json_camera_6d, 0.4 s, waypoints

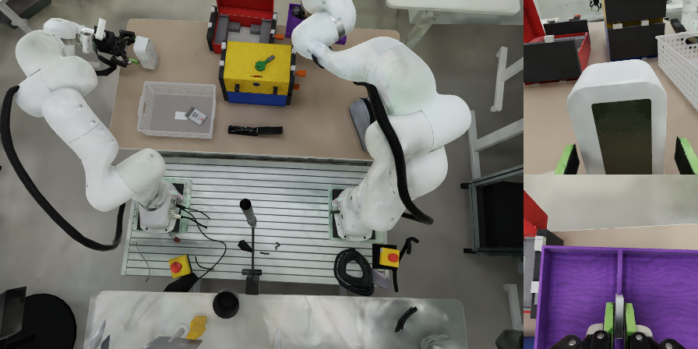R 173 -559 1083, 6 -25 97, 99 12 -3, 8. L -488 -495 1231, 97 21 15, -17 96 -22, 82. Camera 1164, 0 -22 -98
{"right": {"position": [0.173, -0.559, 1.083], "rotation": [0.110, -0.962, -0.250, 0.992, 0.121, -0.027], "gripper": 0.008}, "left": {"position": [-0.488, -0.495, 1.231], "rotation": [0.192, -0.182, -0.964, -0.174, 0.961, -0.216], "gripper": 0.082}}

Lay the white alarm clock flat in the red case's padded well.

{"right": {"position": [0.173, -0.559, 1.083], "rotation": [0.111, -0.962, -0.249, 0.992, 0.121, -0.027], "gripper": 0.000}, "left": {"position": [-0.483, -0.495, 1.233], "rotation": [0.192, -0.178, -0.965, -0.170, 0.962, -0.212], "gripper": 0.078}}
